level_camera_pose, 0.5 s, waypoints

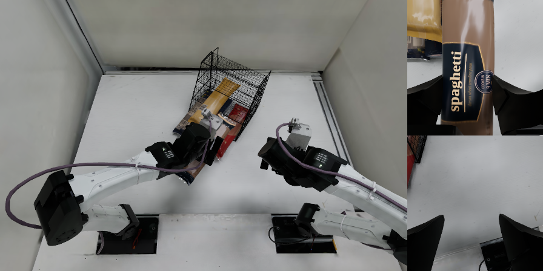R 258 679 291, 20 71 67, 97 -2 -26, 87. L 8 701 359, 43 62 66, 83 2 -56, 66. Camera 854, 0 87 50, 100 0 0
R564670323520571567597498474087 L502675340543562566583502444066

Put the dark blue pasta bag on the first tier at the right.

R564670323520572567597498474088 L526682375543561566584501445025
